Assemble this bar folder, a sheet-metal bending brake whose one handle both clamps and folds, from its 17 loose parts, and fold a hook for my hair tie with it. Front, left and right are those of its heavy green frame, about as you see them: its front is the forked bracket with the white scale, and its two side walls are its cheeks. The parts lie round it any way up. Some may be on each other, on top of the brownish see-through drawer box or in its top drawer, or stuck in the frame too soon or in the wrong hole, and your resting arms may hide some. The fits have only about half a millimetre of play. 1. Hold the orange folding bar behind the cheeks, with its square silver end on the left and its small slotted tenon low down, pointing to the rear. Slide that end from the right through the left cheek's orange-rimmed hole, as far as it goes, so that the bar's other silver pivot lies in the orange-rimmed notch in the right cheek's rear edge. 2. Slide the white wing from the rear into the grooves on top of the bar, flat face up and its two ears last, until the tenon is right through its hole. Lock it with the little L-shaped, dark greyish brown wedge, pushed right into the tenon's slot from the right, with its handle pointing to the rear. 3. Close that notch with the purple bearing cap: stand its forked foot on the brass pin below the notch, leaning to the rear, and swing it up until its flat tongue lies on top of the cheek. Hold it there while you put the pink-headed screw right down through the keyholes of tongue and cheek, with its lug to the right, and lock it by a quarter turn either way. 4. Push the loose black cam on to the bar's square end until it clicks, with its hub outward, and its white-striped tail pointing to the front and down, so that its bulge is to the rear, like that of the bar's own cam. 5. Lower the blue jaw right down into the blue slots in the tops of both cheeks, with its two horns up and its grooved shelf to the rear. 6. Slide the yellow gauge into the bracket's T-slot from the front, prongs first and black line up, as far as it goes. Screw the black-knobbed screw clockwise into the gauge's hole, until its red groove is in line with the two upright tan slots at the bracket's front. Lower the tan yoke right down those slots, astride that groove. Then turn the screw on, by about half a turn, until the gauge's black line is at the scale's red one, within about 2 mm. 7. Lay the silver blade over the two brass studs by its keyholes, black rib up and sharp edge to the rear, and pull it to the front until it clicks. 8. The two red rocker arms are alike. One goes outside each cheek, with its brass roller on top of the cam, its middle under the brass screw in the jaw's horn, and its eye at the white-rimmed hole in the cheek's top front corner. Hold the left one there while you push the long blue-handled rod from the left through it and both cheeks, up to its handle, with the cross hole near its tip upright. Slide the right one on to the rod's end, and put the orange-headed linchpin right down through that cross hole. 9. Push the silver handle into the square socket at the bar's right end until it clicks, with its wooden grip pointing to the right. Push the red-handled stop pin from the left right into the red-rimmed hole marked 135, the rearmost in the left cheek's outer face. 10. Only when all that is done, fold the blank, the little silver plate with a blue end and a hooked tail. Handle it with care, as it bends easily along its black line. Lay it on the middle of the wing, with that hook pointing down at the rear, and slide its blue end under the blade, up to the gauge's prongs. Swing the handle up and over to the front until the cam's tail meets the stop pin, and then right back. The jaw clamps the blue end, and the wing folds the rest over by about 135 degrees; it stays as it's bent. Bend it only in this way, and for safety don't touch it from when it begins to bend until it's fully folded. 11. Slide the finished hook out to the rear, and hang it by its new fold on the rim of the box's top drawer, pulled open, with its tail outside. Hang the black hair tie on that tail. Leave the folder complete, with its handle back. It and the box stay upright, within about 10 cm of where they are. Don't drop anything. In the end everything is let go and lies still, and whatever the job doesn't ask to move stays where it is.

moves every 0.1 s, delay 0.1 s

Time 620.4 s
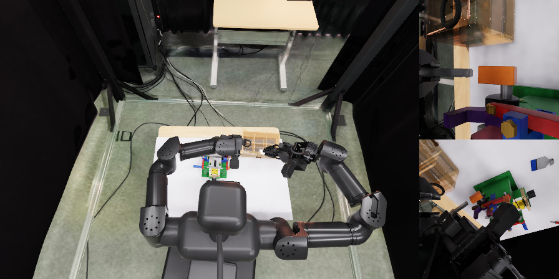C563 R572766369430564533447423535013e642721280 L538802404504582557400500506010e456743345

L500500497
L499501497
L498501498501500501491
L498501498
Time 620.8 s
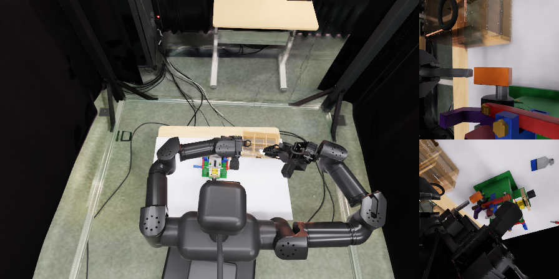C563 R572766369430564533447423535013e642721280 L538802403504582557400500507010e456743345

L499501498
L499501498
L499502498
L498502498
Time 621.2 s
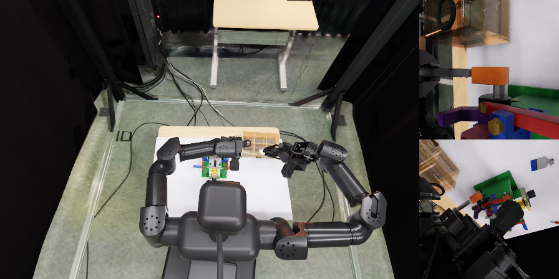C563 R572766369430564533447423535013e642721280 L538802402503582557400499507010e455743345

L498502498
L499502498
L499502498
L499501498
